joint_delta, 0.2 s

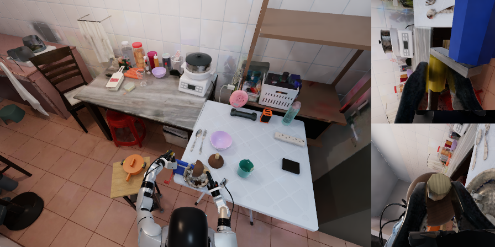R joints -4 -2 -6 7 76 24 26, 348 -97 116, 90 38 23, 30 -14 -95, 25. L joints -47 30 -18 45 51 -21 -20, 470 123 116, 84 -39 -38, -37 12 -92, 20. Camera -66 -7 1034, 65 4 -76, 4 -100 -2

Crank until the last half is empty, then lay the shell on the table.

R496499508500500511499475 L467498514486475491456480
